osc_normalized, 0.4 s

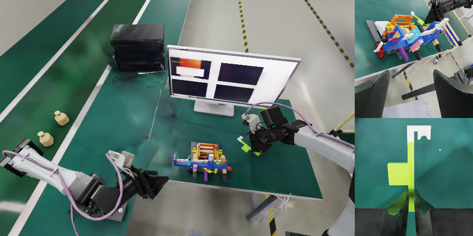R 342 -179 81, 27 37 -89, 76 -65 -4, 7. L 93 184 228, 81 -57 -13, -40 -70 59, 61. Camera -141 80 869, 60 11 -79, 18 -98 0

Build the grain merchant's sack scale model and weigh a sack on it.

[-0.147, 0.113, 0.241, 0.091, 0.032, 0.266, 1.00, -0.003, -0.070, 0.030, 0.245, -0.153, -0.086, -0.28]
